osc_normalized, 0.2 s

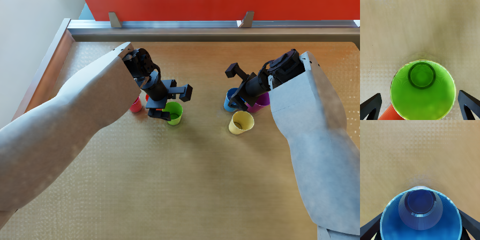R 686 -128 79, 20 27 -94, 82 -58 1, 75. L 628 116 93, -5 -34 -94, -98 17 -1, 88. Base. Camera 386 68 549, 39 2 -92, 4 -100 -1

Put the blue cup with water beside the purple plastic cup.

[-0.001, 0.014, -0.020, 0.004, 0.002, 0.004, -0.42, 0.010, -0.002, -0.023, 0.001, -0.005, 0.004, -0.99, 0.000, 0.000, 0.000]
